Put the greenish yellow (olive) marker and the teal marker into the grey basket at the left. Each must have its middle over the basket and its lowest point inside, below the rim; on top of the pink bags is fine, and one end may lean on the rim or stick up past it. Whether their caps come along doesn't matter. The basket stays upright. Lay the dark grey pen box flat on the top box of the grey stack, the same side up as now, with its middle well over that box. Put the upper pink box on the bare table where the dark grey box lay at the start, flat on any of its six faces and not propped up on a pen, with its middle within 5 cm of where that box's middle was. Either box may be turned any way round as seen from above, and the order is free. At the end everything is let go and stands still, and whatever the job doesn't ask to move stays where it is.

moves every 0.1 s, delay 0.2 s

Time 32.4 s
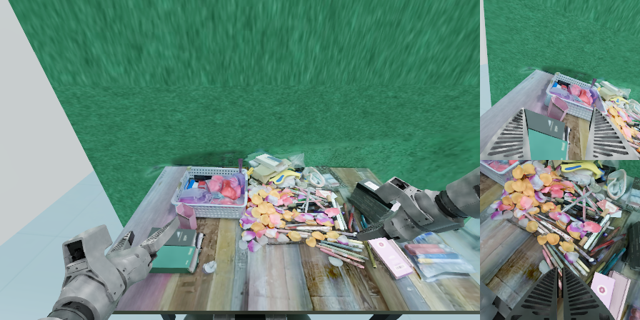C532 R591630345475590535584501555002e631549241 L443606338502541591595471511119e454559175 E500533

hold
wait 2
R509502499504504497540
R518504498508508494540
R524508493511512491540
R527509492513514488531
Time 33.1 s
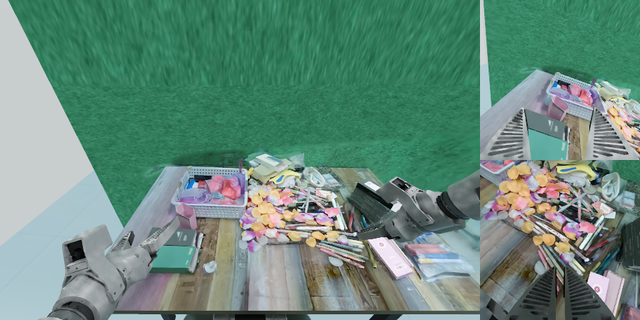C532 R595630346482589542586494550035e630552236 L443606338502541591595471511119e454559175 E500533

R525512490513515487521e486517461
R524512491512515486509e488510467
R520515491509512488500
R517513495508510490500
R515511498506507492500
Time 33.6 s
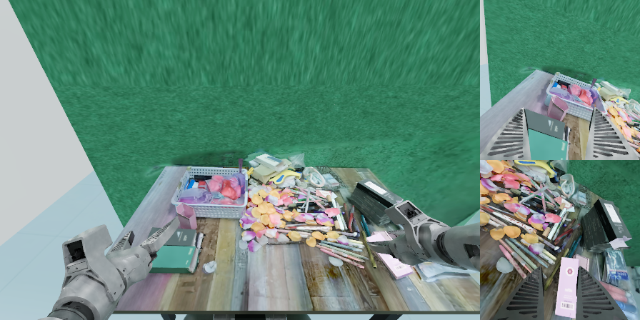C532 R610635344516578561590463524064e624561221 L443606338502541591595471511119e454559175 E500533

R511509500504505494500
R508505502502503497500
R506502504
R503500503
hold
